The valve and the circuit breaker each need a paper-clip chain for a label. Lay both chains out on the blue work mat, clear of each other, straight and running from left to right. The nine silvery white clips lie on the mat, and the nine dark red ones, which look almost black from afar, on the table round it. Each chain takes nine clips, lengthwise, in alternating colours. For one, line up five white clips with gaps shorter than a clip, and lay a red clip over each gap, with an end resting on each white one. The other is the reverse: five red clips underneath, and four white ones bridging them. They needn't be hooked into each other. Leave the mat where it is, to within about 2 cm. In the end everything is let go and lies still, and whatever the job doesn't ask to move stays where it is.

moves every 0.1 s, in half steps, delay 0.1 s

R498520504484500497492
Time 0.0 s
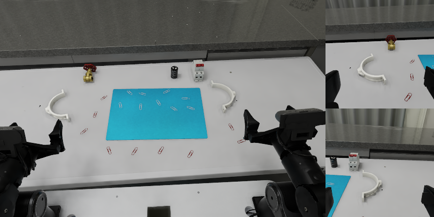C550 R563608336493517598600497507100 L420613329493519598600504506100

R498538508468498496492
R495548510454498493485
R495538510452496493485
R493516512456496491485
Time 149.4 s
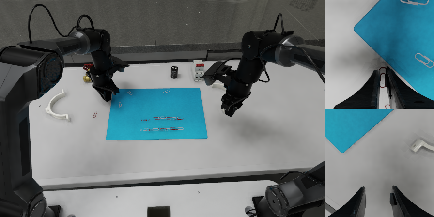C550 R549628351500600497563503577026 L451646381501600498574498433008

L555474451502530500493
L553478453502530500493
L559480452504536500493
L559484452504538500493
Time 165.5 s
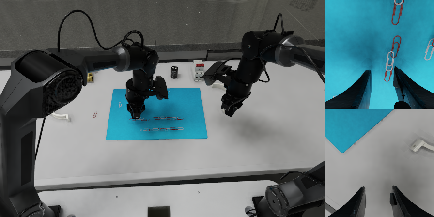C550 R549628351500600497563503577026 L476645363489599499512500401027

L466480532504450496500
L468484530504450496500
L468490528504450496500
L470494526502450496500
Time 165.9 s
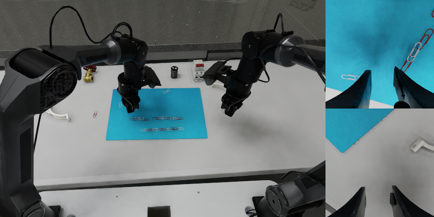C550 R549628351500600497563503577026 L470643368491600499542503409027

L472494526502450494500
L476496525502450494500
L477496523502450494500
L481498521502450496500
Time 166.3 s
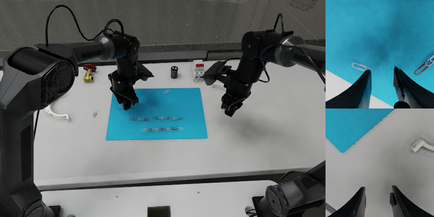C550 R549628351500600497563503577026 L466643371493600498565503424027

L483498521504450496500
L485498521504450494500
L487498521504450494500
L489498521506450494500
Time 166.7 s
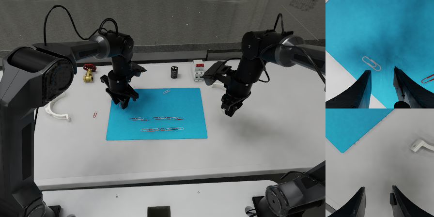C550 R549628351500600497563503577026 L463645373494600497583503445027

L493498520506448494500
L495500518504448494500
L495500516504450494500
L495500514504450494500
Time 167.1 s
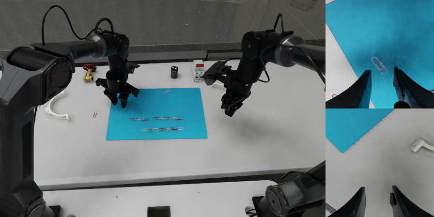C550 R549628351500600497563503577026 L461646375496600497595503470027

L497498514504450494500
L499498510504448494500
L500498508502448494500
L498498506502450494500
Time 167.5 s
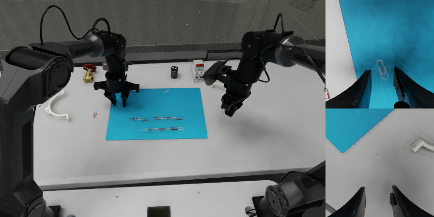C550 R549628351500600497563503577026 L461646376498600499600502497027

L498498504502450494500
L498496504502466496500
L498492506502480496500
L498490506502492496500
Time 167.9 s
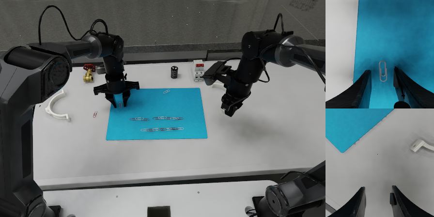C550 R549628351500600497563503577026 L461648376499600498598501520027

L498490506
L500490506
L500490506
L500490506
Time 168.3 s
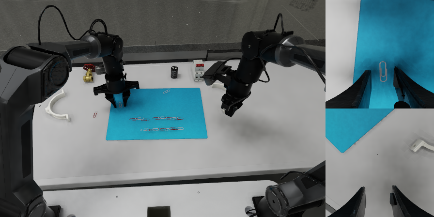C550 R549628351500600497563503577026 L461648376500600498598501521027

L500492504
L500494504
L500496502
hold
